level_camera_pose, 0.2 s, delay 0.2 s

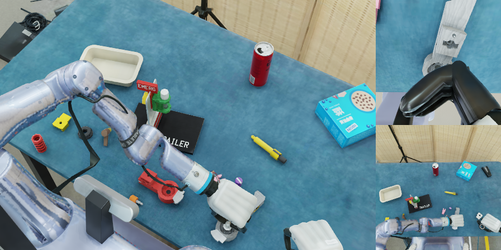R 228 1004 316, -49 87 -11, -22 1 98, 41, tips -25 91 118, -43 121 140, -31 76 72, -48 78 65, -63 79 55. L 100 1092 429, -13 97 -22, 86 0 -52, 12, tips 7 97 108, 30 108 136, 28 79 84, 44 75 72, 59 76 62. Camera 1135, 0 83 55, 100 0 0
R557751329451587489478501598041t500500500i500500500m500500500r500500500l500500500 L525773357487597478586500448012t500500500i500500500m500500500r500500500l500500500

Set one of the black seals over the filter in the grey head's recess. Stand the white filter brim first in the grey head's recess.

R557751329451587489478500598000t500499501 L525776357487597478586500449000
